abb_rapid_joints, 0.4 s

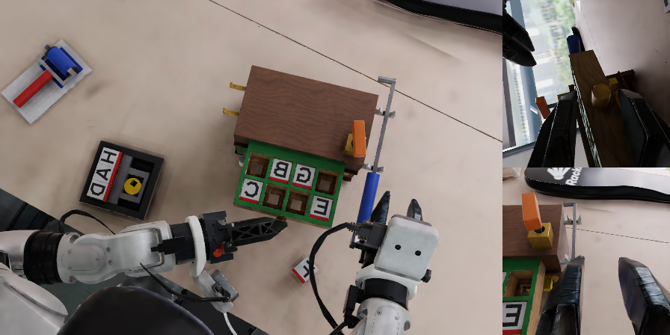R joints -29 -78 26 -47 91 18 -49, 307 -131 161, 89 21 -40, 23 -97 2, 28. L joints -10 43 -46 -41 74 9 -19, 219 -17 98, 64 -73 -24, -7 25 -96, 30. Camera 146 -27 832, 17 10 -98, 50 -87 0
T_ROB_R: MoveAbsJ [-29.2,-78.1,25.6,-47.0,90.6,17.6,-48.7], vmax, fine, tool0;
T_ROB_R: g_MoveTo 27.6;
T_ROB_L: MoveAbsJ [-9.5,43.2,-45.8,-41.1,73.6,8.5,-18.8], vmax, fine, tool0;
T_ROB_L: g_MoveTo 30.0;

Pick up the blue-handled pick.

T_ROB_R: g_MoveTo 27.7;
T_ROB_L: MoveAbsJ [-8.0,45.9,-43.8,-45.8,72.0,9.1,-20.6], vmax, fine, tool0;
T_ROB_L: g_MoveTo 30.4;
